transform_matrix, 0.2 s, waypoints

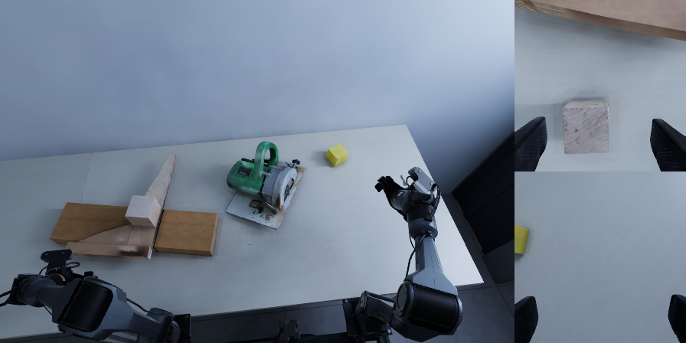R 300 -423 197, 51 -20 -84, -75 -58 -32, 99. L 157 552 110, 30 -2 -95, 1 -100 3, 81. Camera -125 32 1053, 55 -4 -83, -9 -100 -2
right matrix: 0.418 -0.751 0.512 0.300 -0.794 -0.575 -0.195 -0.423 0.441 -0.325 -0.837 0.197; gripper: 0.099
left matrix: 0.955 0.007 0.297 0.157 0.015 -1.000 -0.025 0.552 0.297 0.028 -0.954 0.110; gripper: 0.081

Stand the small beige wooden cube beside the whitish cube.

right matrix: 0.419 -0.750 0.511 0.300 -0.794 -0.576 -0.196 -0.423 0.442 -0.324 -0.837 0.197; gripper: 0.100
left matrix: 0.953 0.009 0.302 0.143 0.012 -1.000 -0.010 0.555 0.302 0.013 -0.953 0.106; gripper: 0.080
